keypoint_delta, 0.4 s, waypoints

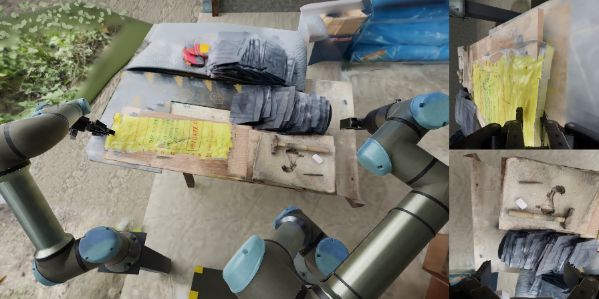R 432 664 459, 3 88 48, -100 1 4, 88. L -574 1054 686, 86 51 -8, -51 86 5, 20. Camera 1087, 0 87 49, 100 0 0

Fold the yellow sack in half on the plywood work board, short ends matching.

L495502501496509501505492500
